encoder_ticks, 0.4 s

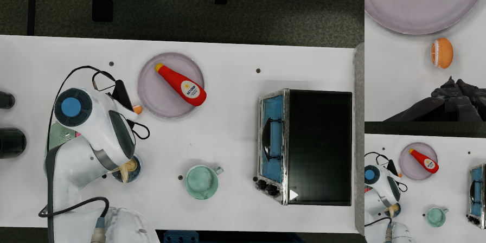R joints 2 24 19 -120 -12 144 98, 558 217 135, 3 -1 -100, -93 -38 -2, 0. Camera 504 28 935, 4 -2 -100, 2 -100 3
2075,2319,2266,688,1910,3691,3164,0

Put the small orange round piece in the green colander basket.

2049,2415,2255,755,1905,3702,3113,55
